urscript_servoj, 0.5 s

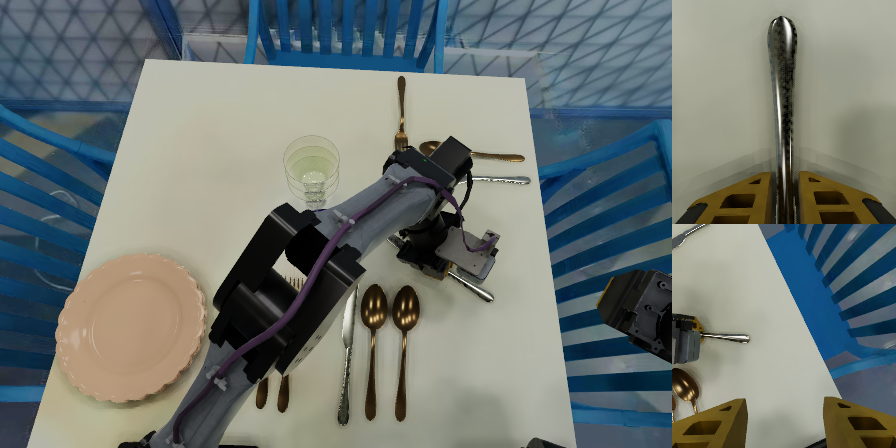R joints -17 56 70 -79 0 10, 189 -289 251, 40 -13 -91, -45 -89 -7, 35. L joints -41 139 108 -54 32 81, 303 -152 16, -30 -45 -84, -83 55 0, 9. Camera 93 25 698, 38 1 -92, 2 -100 0
servoj([-0.3026, 0.9833, 1.2192, -1.3715, 0.0045, 0.1824]) # right
rq_move(160) # right
servoj([-0.7148, 2.4325, 1.8817, -0.9375, 0.5610, 1.4156]) # left
rq_move(230) # left

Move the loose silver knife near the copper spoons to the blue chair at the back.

rq_move(159) # right
servoj([-0.6794, 2.3759, 2.1219, -1.3126, 0.5586, 1.4593]) # left
rq_move(255) # left
